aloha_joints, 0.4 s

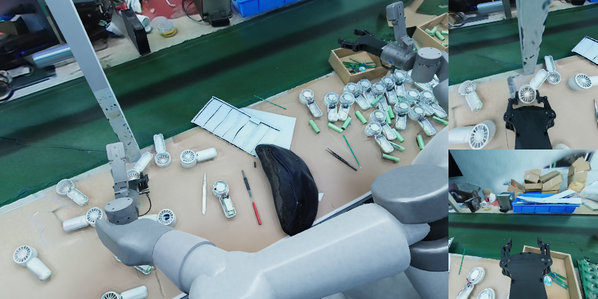R joints -1 9 1 -104 10 28 7, 564 -229 152, 96 14 -26, 13 -99 -3, 70. L joints -42 73 74 -51 -74 3 -34, 479 583 45, 72 -17 -67, -23 -97 0, 46. Camera -8 545 903, 45 -24 -86, -48 -88 0
[-0.730, 1.272, 1.294, -0.895, -1.288, 0.046, -0.585, 0.66, -0.020, 0.161, 0.011, -1.810, 0.181, 0.481, 0.117, 1.00]

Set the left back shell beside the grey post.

[-0.714, 1.296, 1.292, -0.932, -1.303, 0.039, -0.567, 0.01, -0.020, 0.161, 0.011, -1.810, 0.181, 0.481, 0.117, 1.00]
